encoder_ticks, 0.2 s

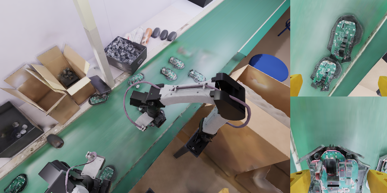R joints 27 93 59 -56 0 -63, 241 -105 69, 0 1 -100, 100 1 0, 65. L joints 12 77 59 -72 5 73, 214 262 134, 3 -8 -100, -87 -49 1, 90. Camera 80 115 811, 33 -34 -88, -72 -70 0
2354,3109,2720,1411,2044,1329,65,2182,2923,2722,1230,2108,2878,90

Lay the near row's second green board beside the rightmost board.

2268,3079,2681,1416,2055,1365,60,2151,2917,2657,1270,2067,2953,89
